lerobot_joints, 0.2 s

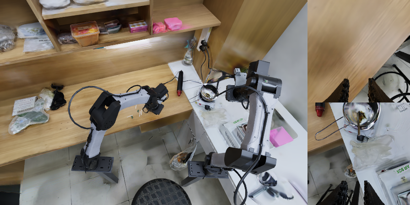R joints -14 77 99 -85 -7 -11, 270 -355 322, 47 1 -89, -2 -100 -3, 20. L joints -45 121 92 -46 0 -16, 323 -19 57, 18 -18 -97, -51 -86 6, 23. Camera -176 -2 917, 55 0 -84, 4 -100 3
{"right_j1.pos": -14.3, "right_j2.pos": 76.8, "right_j3.pos": 99.0, "right_j4.pos": -85.2, "right_j5.pos": -6.9, "right_j6.pos": -11.4, "right_grip.pos": 21, "left_j1.pos": -45.5, "left_j2.pos": 120.7, "left_j3.pos": 91.9, "left_j4.pos": -46.2, "left_j5.pos": -0.4, "left_j6.pos": -15.6, "left_grip.pos": 25}

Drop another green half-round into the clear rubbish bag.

{"right_j1.pos": -14.3, "right_j2.pos": 76.8, "right_j3.pos": 99.0, "right_j4.pos": -85.2, "right_j5.pos": -6.9, "right_j6.pos": -11.4, "right_grip.pos": 21, "left_j1.pos": -38.4, "left_j2.pos": 115.1, "left_j3.pos": 81.9, "left_j4.pos": -48.1, "left_j5.pos": 0.1, "left_j6.pos": -35.0, "left_grip.pos": 24}
